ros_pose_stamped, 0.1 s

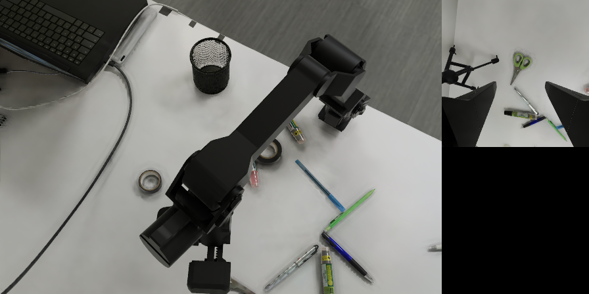R 417 -32 148, 16 16 -97, -83 -51 -22, 68. Camera 528 55 925, -32 -22 -92, -57 82 0
pose: {position: {x: 0.4173, y: -0.0324, z: 0.1483}, orientation: {x: -0.868, y: 0.484, z: -0.032, w: 0.109}}
gripper: {position: 0.0685}

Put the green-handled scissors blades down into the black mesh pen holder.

pose: {position: {x: 0.4273, y: -0.0358, z: 0.1092}, orientation: {x: -0.807, y: 0.580, z: 0.057, w: 0.101}}
gripper: {position: 0.0700}
